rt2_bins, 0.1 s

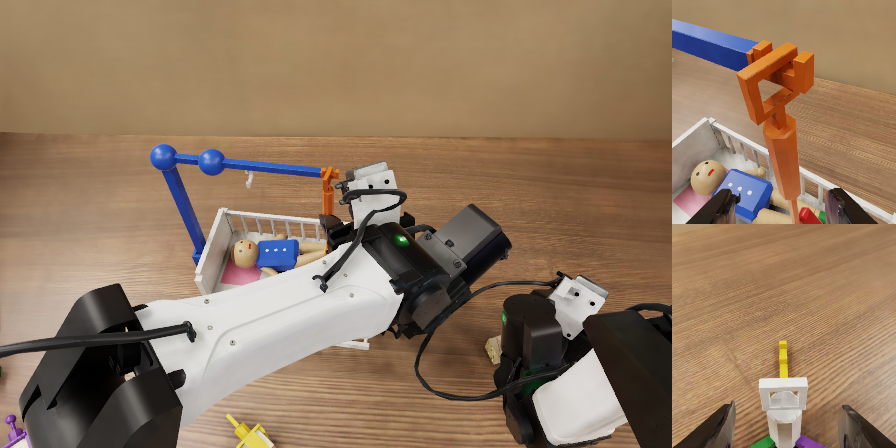R 360 -298 57, 75 -57 -33, -61 -79 -2, 45. L 381 26 224, 82 49 -31, 48 -87 -10, 35. Camera 7 -5 703, 60 6 -80, 5 -100 -4

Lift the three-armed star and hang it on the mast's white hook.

0 130 127 128 128 128 128 128 128 128 128 128 128 128 154
